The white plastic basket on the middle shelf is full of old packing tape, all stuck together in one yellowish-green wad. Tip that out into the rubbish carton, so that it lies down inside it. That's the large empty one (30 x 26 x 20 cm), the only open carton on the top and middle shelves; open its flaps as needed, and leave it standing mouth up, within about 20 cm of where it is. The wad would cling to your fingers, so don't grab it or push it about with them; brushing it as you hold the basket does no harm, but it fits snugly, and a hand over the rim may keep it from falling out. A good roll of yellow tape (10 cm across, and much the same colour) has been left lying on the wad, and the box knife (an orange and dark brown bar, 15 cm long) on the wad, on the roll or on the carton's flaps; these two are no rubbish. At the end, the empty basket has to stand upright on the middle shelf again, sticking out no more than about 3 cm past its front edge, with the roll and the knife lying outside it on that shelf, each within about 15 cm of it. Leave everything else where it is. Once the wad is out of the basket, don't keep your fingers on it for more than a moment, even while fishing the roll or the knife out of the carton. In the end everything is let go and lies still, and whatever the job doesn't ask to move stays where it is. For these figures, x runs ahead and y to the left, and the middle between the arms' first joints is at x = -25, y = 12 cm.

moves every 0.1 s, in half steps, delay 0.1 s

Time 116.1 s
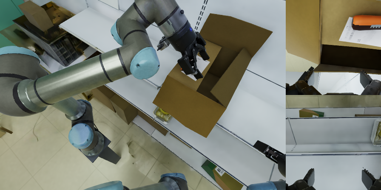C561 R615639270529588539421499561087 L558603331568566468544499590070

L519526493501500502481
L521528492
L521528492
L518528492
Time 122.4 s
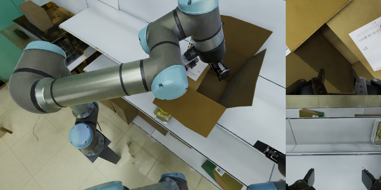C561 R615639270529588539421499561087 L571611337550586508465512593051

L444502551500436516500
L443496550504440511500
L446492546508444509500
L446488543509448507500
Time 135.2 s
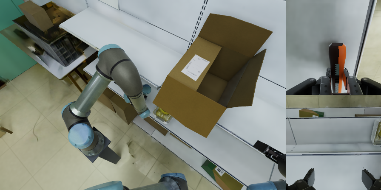C561 R615639270529588539421499561087 L476789409460587530440500420025

L500508500
L500506500
L500506500
L500506500
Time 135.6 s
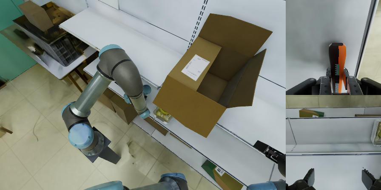C561 R615639270529588539421499561087 L476790409460587530440500420025

L500506500
L503504501
L503506501
L503506501
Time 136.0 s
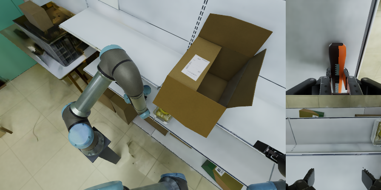C561 R615639270529588539421499561087 L476791409460587530440500420025

L501506502
L501506502
L501506502
hold
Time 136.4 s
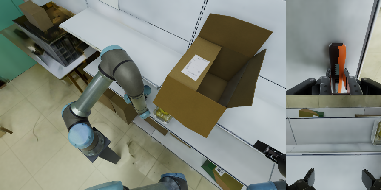C561 R615639270529588539421499561087 L476793409460587530440500420025

hold
hold
hold
L500500500500500500525
L500498500500500500525
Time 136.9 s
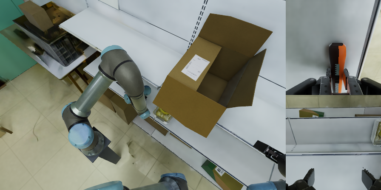C561 R615639270529588539421499561087 L476793409460587530440500420025

L502496499500500500525
L502492499500500500517
L505482497
L506472494
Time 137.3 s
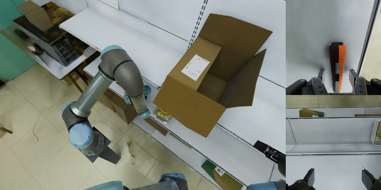C561 R615639270529588539421499561087 L476792409460587530440500420050

L508466493
L508466493
L508466493
L508466493
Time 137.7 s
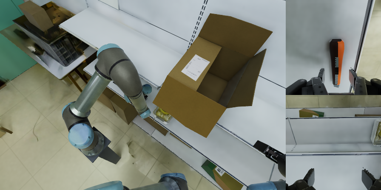C561 R615639270529588539421499561087 L478786408460587530440500420050

L508466493
L507476496
L503488498
hold
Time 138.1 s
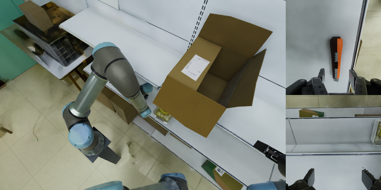C561 R615639270529588539421499561087 L479782408460587530440500420050

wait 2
L518490494500508500500
L563466481505526501500
L622434458510548501500
L671406432515568503500
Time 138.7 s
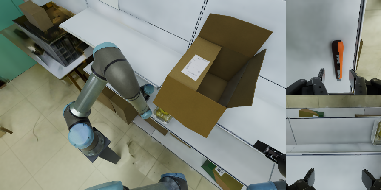C561 R615639270529588539421499561087 L489776405464585537429501429050

L691388403517578502500
L690384381520582502500
L669390373519576500500
L629410384516562500500
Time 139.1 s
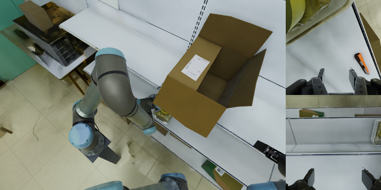C561 R615639270529588539421499561087 L523756385488580559404506472050

L581440420511540498500
L534474464506518499500
L509494492
hold
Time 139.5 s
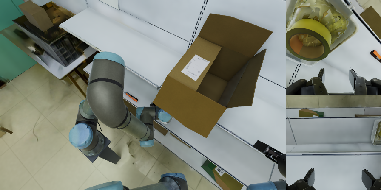C561 R615639270529588539421499561087 L533748375499576564401508489050

hold
hold
L512518481494506506500
L538548447483518515500
L551560433478522518500
